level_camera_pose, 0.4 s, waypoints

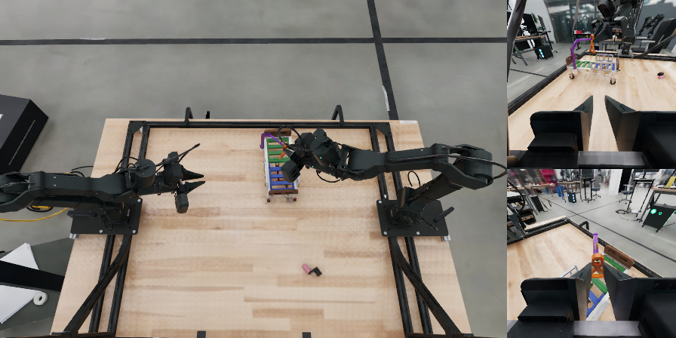R 106 846 489, -66 48 58, 66 0 75, 15. L -168 889 404, 90 35 27, 29 1 -96, 17. Camera 1017, 0 90 44, 100 0 0
R526712372434548558566500575015 L458722351590535527529501404017

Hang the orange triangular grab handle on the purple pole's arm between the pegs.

R526711373434549557565499576000 L458722351590535527529501404016
